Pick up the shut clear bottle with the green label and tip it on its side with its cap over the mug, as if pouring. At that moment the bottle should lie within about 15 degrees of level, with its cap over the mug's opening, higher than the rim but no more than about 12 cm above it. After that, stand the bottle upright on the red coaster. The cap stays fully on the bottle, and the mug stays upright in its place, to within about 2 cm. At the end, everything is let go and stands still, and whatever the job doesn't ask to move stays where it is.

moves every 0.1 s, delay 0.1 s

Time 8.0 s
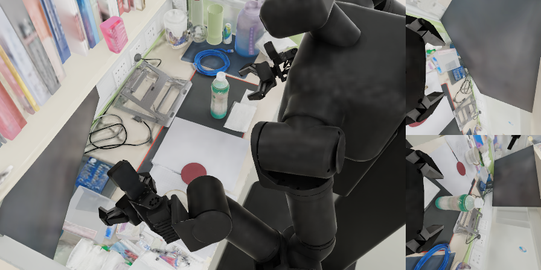C556 R527742460411542482481501598107e645678441 L442706346436556553565501576107e550703308

R470512495
R473510496
R478508496
R483507496
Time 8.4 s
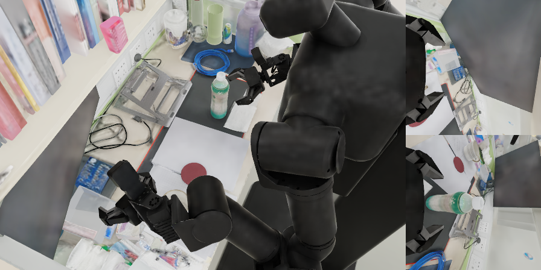C556 R517747459411542482480500598107e639685443 L442706346436556553565501576107e550703308

R487506497
R489505498500500500482
R491504499500500500482
R492503499500500500486
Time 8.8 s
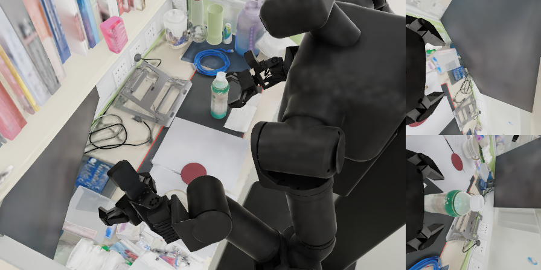C556 R512749457411542482480500598098e635688443 L442706346436556553565501576107e550703308

R494503499
R494503499
R494503499
R494503499
